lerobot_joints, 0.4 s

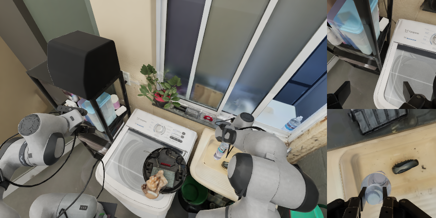R joints -2 4 -14 -138 -3 150 20, 506 -483 334, 11 -8 -99, -57 -82 0, 31. L joints 4 -65 5 -162 1 127 8, 350 377 587, 50 0 -87, -4 -100 -2, 88. Camera -51 -57 1315, 63 4 -78, 10 -99 3
{"right_j1.pos": -1.7, "right_j2.pos": 4.5, "right_j3.pos": -14.2, "right_j4.pos": -138.3, "right_j5.pos": -2.8, "right_j6.pos": 150.0, "right_j7.pos": 20.2, "right_grip.pos": 35, "left_j1.pos": 3.9, "left_j2.pos": -64.7, "left_j3.pos": 5.0, "left_j4.pos": -162.1, "left_j5.pos": 1.1, "left_j6.pos": 126.8, "left_j7.pos": 8.4, "left_grip.pos": 100}

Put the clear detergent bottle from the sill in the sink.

{"right_j1.pos": -1.9, "right_j2.pos": 11.2, "right_j3.pos": -13.8, "right_j4.pos": -140.0, "right_j5.pos": 0.3, "right_j6.pos": 158.7, "right_j7.pos": 18.1, "right_grip.pos": 0, "left_j1.pos": 3.9, "left_j2.pos": -64.7, "left_j3.pos": 5.0, "left_j4.pos": -162.1, "left_j5.pos": 1.1, "left_j6.pos": 126.8, "left_j7.pos": 8.4, "left_grip.pos": 100}
